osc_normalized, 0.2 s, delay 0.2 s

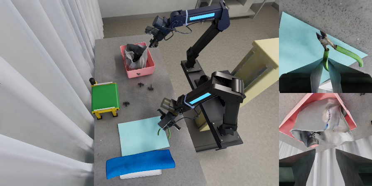R 280 -371 290, 43 -31 -85, 59 81 0, 38. L 305 137 62, 37 20 -91, -53 85 -3, 9. Camera 514 405 934, -10 -53 -84, -98 19 0

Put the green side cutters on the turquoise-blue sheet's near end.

[0.000, 0.000, 0.000, 0.000, 0.000, 0.000, 0.09, 0.063, -0.006, -0.041, 0.003, 0.000, 0.001, 1.00]
